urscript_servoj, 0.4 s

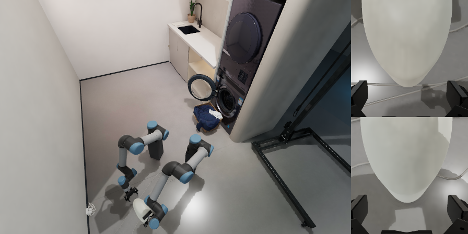R joints -16 -17 60 -130 -114 99, -756 -68 244, 17 37 -91, 91 -41 0, 85. L joints -14 -30 101 -165 -66 -79, -651 174 245, -17 -37 -91, -91 41 0, 85. Camera -968 -424 2073, 62 25 -74, 38 -93 0
servoj([-0.2845, -0.2981, 1.0540, -2.2617, -1.9857, 1.7230]) # right
rq_move(1) # right
servoj([-0.2477, -0.5280, 1.7641, -2.8850, -1.1605, -1.3774]) # left
rq_move(0) # left

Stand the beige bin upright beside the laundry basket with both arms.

servoj([-0.2910, -0.2466, 1.0264, -2.2918, -1.9867, 1.7094]) # right
rq_move(0) # right
servoj([-0.2386, -0.4639, 1.7282, -2.9148, -1.1606, -1.3742]) # left
